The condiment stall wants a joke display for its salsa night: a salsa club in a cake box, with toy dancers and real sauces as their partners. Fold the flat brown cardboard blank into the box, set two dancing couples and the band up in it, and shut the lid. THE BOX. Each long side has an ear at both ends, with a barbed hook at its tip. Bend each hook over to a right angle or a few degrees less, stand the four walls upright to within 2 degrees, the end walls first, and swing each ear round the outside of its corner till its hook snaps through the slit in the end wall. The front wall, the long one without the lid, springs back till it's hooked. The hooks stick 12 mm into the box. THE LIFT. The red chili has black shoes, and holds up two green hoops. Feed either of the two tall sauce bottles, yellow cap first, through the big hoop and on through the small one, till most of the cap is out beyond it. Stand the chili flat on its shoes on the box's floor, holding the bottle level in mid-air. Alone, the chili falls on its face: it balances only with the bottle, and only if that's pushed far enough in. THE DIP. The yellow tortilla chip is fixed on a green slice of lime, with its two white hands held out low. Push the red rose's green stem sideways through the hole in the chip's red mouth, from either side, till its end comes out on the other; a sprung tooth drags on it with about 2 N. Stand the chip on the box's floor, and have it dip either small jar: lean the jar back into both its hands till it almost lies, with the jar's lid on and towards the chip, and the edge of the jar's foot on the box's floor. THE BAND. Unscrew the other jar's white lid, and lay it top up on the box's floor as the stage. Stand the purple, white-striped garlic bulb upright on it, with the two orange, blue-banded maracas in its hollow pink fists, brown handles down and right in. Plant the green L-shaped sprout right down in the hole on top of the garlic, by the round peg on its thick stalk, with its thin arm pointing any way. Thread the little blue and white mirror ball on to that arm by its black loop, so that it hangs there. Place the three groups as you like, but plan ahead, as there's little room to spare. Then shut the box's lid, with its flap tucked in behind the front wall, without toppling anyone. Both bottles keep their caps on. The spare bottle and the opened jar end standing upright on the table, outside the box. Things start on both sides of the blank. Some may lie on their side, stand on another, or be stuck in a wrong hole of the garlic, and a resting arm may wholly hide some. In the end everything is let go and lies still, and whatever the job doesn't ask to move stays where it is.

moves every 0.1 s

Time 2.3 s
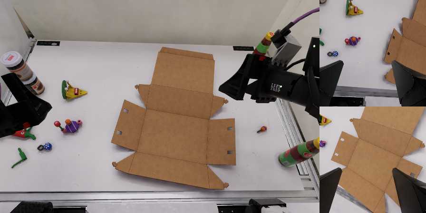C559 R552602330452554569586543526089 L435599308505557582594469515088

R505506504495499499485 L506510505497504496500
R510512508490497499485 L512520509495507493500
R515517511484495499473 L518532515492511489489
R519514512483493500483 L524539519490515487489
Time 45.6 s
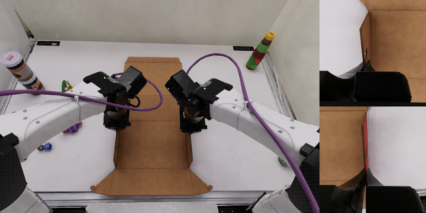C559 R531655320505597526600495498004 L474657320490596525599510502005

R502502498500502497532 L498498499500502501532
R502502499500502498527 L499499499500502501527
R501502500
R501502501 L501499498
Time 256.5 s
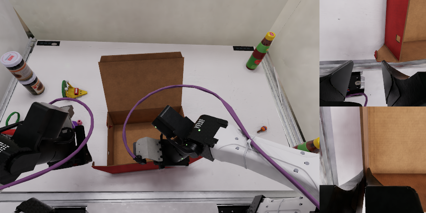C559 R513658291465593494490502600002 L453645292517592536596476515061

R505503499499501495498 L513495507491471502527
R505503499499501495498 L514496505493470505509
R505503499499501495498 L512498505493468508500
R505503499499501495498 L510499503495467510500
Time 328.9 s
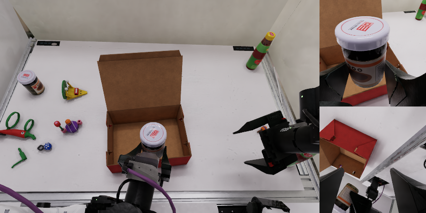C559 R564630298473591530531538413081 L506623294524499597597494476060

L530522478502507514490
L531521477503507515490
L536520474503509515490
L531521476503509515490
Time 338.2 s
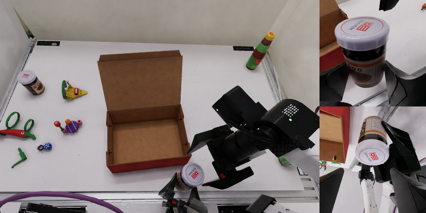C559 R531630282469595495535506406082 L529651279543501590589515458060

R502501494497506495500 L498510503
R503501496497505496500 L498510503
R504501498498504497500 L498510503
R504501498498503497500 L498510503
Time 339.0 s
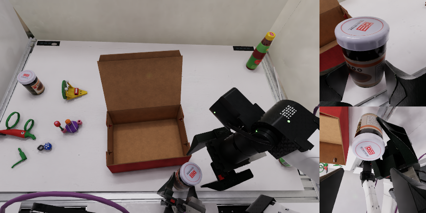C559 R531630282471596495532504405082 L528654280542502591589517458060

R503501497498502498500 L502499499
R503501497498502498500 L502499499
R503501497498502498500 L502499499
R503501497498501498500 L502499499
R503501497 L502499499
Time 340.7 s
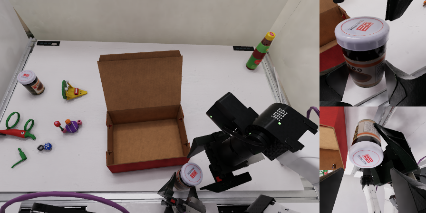C559 R532635281474596492530500405082 L528654280543502590589517457060

R498515500
R498514500
R498514500
R499514498
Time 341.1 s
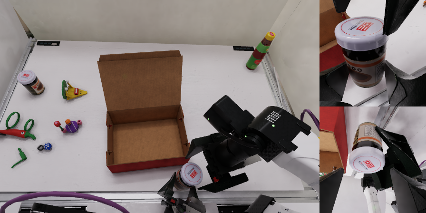C559 R531637281474596493529501404082 L528654280543502590589517457060

R498514498
R498514498
R498512498
R499510498
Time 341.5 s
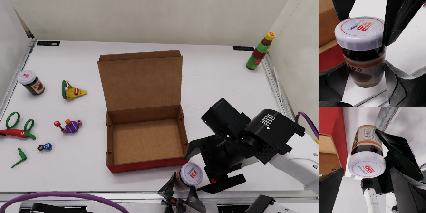C559 R531639281474596493529501404082 L528654280543502590589517457060

R500508499
R501507498
R501507498
R502507497
R502507497
R502507497
R502507497
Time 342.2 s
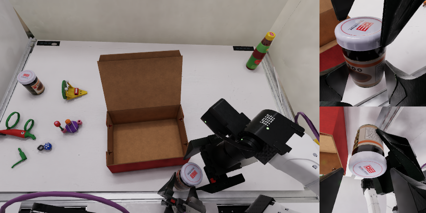C559 R530640281474596493529501404082 L528654280543502590589517457060

R502507497
R501506498
R500502499
hold
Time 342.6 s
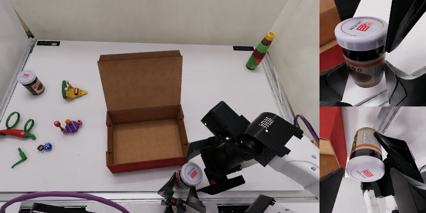C559 R531641281474596493529501404082 L528654280543502590589517457060

hold
hold
R500501500500500500460
R500501500500500500460
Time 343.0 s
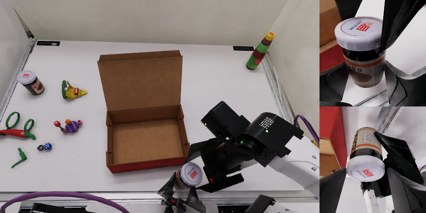C559 R531641281474596493529501404072 L528654280543502590589517457060

R500501500500500500460
R500501499500500500460
R500501499500500500460
R500501499500500500460
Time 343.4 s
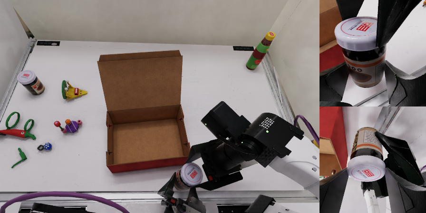C559 R531641281474596494529502404062 L529654280543502590589517457060

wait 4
R500500500500497500490
R500500501501494500490
R500500501502488500490
R500500501504483501490
R500500501506476501490
R501499502508470501490 L502499499
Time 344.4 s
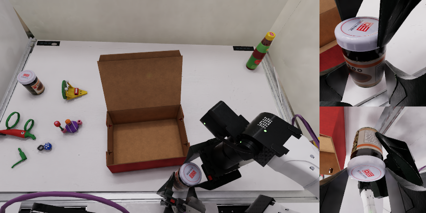C559 R530641281473596494536504407062 L527654280541502591589518459060

R501498502508465501490 L503499498
R501498502509463501490 L504498498
R501498500509461501490 L504498498500503498490
R502498499509461502490 L505498498500503498490
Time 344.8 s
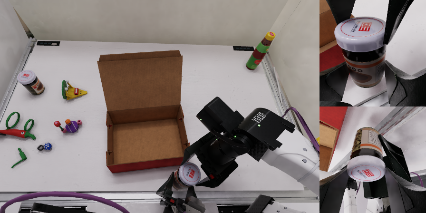C559 R529641282473596493559511420062 L527654280541502591590519460060

R502497500509462502490 L505498498500503498490
R502497501508463502490 L504498498500502498490
R501497501508465501490 L504498498
R500497501508465501490 L503498499
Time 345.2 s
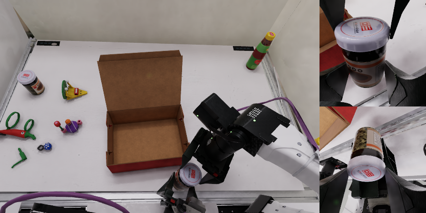C559 R529641282473596493580518442062 L528654280542502591589518458060

R500497501508466501490 L503498499
R500497501508465502490 L502498499
R500497501508465502490 L502498499
R500497501508465502490 L502498499
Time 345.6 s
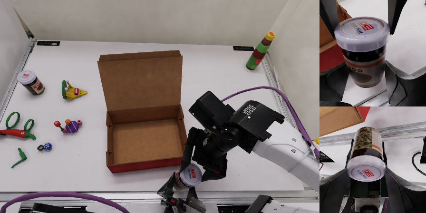C559 R528641282473596492592523468062 L528654280542502591589518458060

R499497501508466502490 L502498499
R499497501508466501490 L501498499
R499497501508466501490 L501498499
R499497501507466501490 L501498500
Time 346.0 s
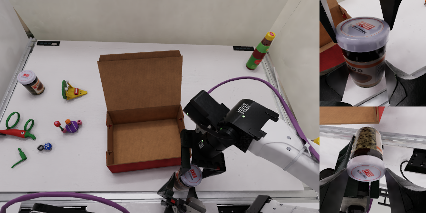C559 R527641282475596493597525496062 L528654280543502590589518458060

R499497501507466502490 L501498500
R499497501507466502490 L501498500
R499497500507466502490 L501498500
R499497501507466502490 L501498500
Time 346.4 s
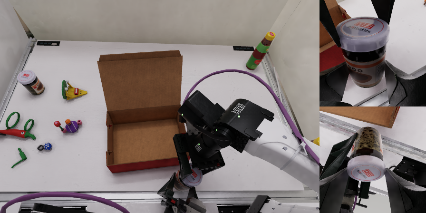C559 R527641282475597492593526524062 L528654280543502590589518457060

R500497501506472501490 L501498500
R500497501504478501490 L500498500
R500498501502485500490 L500498500
R500498502501489500490
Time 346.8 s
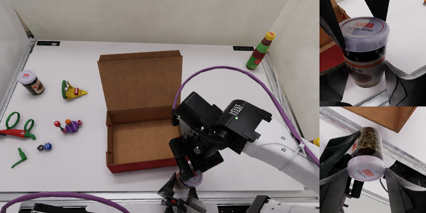C559 R527641281475597492588526541062 L528654280543502590588518457060

R500498502500492500490
R500498502500494500490
R500498502500495499490
R500498502500495499490
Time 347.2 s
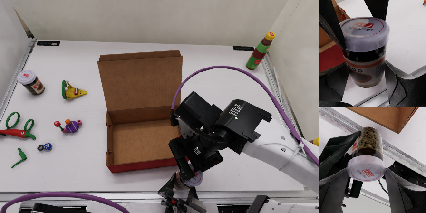C559 R527640281475597492587526543062 L528654280543502590588518457060

R500498502500495499490
R500498501500495499490
R500498501500495500490
R501495502499496500490
R502491502499496500490
R503488503499496499490
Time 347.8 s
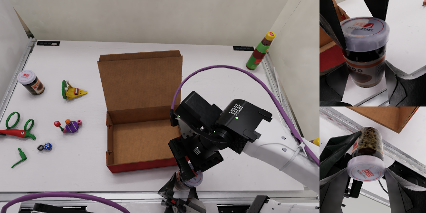C559 R527640281475597492586526543062 L529654280543501590589516457060

R503487503500496499490
R504486502500496499490
R504486502500497499490 L498504500500500503490
R503487502 L497505501500500504490
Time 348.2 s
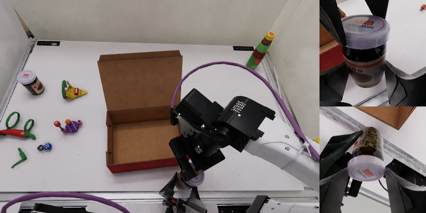C559 R527638281476597492586525545062 L529652279543500590589513457060

R503489502 L497505501500500504490
R502492502 L497505501501500504490
R502493502 L497505500501500505490
R502493502 L497505500501500505490
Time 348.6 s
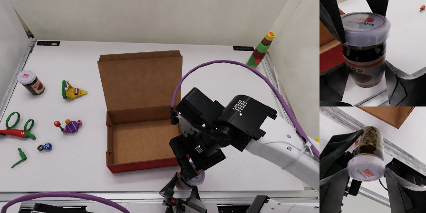C559 R527637281476597492586525545062 L530652279543500590589512457060

R502493502 L497506500501500505490
R502493502 L497506501501500505490
R502494502 L497506501501500505490
R502496502 L497506501501500505490
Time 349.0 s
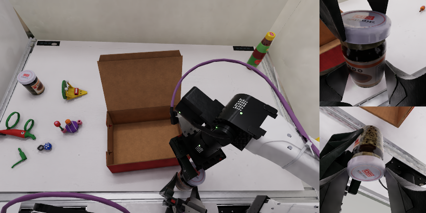C559 R528636281476597492585525546062 L530652279543500590589512457060

R502496502 L497506500501500506490
R501497503 L497507501501500506490
R500498503 L497507501501500506490
R499498503 L497507501501500506490
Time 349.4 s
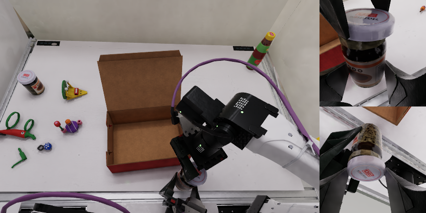C559 R528636281477597491585524546062 L529652280543500590590512457060

R498498503 L497506500501500506490
R498498503 L497506500501501506490
R498498503 L497507500501501506490
R498498503 L498506501501501506490
R498498503 L498506500501501506490
R498498503 L498506500501501506490
R499498503 L497507500501501506490
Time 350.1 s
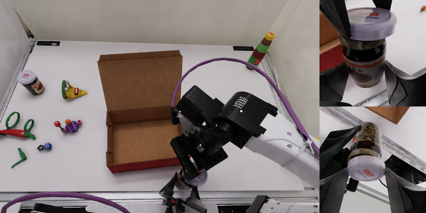C559 R529636281478597490585524546062 L529652280543500590590512457060

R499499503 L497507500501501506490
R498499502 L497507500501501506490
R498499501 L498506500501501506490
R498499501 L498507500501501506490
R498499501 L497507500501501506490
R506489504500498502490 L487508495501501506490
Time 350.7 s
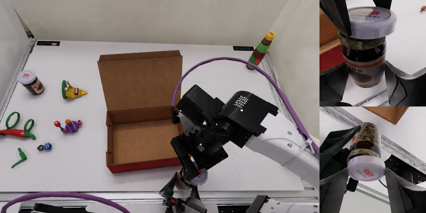C559 R529635281478597491585524546062 L529652280543500590590512457060

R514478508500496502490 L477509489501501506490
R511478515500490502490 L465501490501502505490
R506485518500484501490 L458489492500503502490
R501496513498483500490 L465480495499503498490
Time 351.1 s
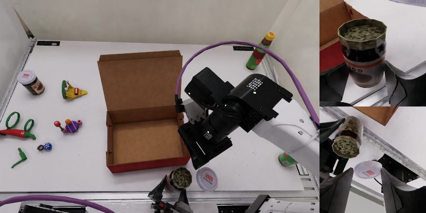C559 R531629287477597491582524552035 L520653278544501590588516456060

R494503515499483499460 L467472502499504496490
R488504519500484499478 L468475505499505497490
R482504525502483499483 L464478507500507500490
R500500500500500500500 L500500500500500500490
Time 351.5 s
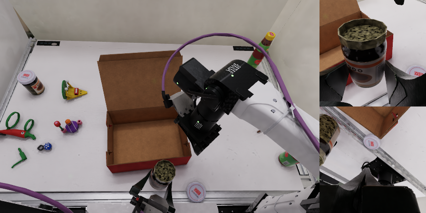C559 R528631294481597488575523563000 L509641279545499589589506455060

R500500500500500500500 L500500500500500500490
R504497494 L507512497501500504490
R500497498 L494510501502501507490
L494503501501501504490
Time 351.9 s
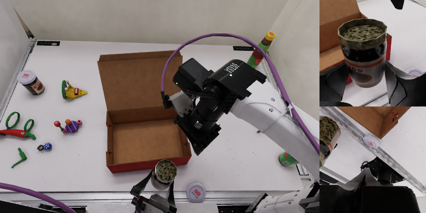C559 R529631293481597487575523563000 L512642279544498590590504457060

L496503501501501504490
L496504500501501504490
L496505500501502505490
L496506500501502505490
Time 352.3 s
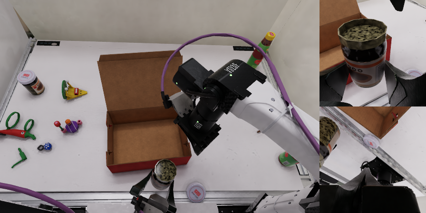C559 R529631293481597487575523563000 L511641279543498590590503457060

L496506501501501505490
L496507500501502505490
L496508500501502506490
L496508500501502506490
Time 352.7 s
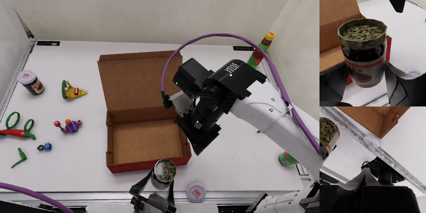C559 R529631293481597487575523562000 L511641279543498590590503457060

R501503496502496500522 L483501502501504505490
R502507493502491500522 L470495504501506504490
R502507492502491499519 L471494503501506504490
R504511489502487498500 L470491504500507503490
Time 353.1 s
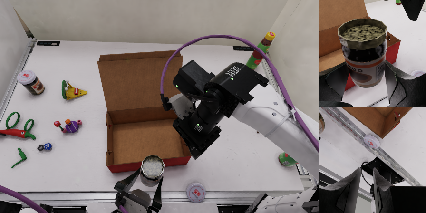C559 R528631292481597488573522565021 L503636281544497590590499456060

R504514489503485498500 L472494505501508506490
R505517487503483497500 L464498507502509509490
R504513490503486498500 L474503504502508509490
R504513491503485498521 L477507510502506511490
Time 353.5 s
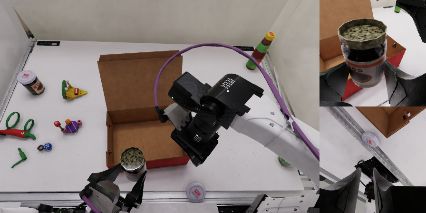C559 R529634288484598488565520573024 L493628283547495588588491453060

R504515490503485498521 L478513514503505514490
R505518487503483497516 L471513519503505515490
R505514489503486498500 L478512514502505512490
R504514490503485498522 L482515516501504514490
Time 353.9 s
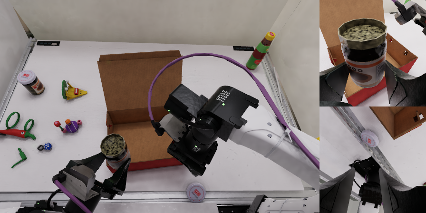C559 R529637284486598488555518581045 L482623289544493590589488456060

R504515490503485498522 L487522519501504518490
R505518487503483497516 L483523525501502519490
R505515489503486497500 L488518518500503514490
R505514490503486498522 L490515517498504511490
